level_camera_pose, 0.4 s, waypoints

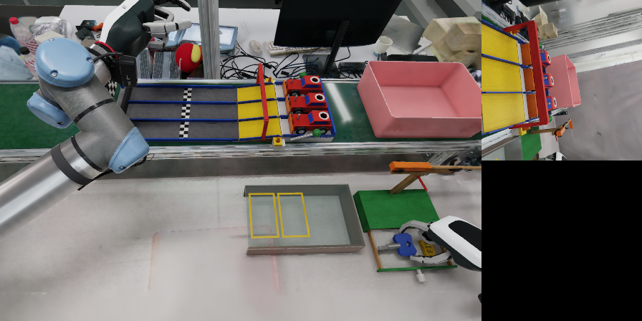R 539 759 194, -59 80 -3, -17 -10 98, 64, tips -19 100 199, -16 177 199, -17 126 121, -38 126 106, -58 118 91. L -112 357 622, 98 -15 12, -12 0 99, 50, tips 6 103 197, 3 167 198, 8 123 121, 30 123 107, 51 116 93. Camera 823, 4 85 52, 100 -5 0
R635690298441580497483490598064t500500500i500500500m500500500r500500500l500500500 L472589406598485512488500599050t500500500i500500500m500500500r500500500l500500500

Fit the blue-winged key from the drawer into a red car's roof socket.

R631672295478596519496480598015 L472589406598485512488500599058
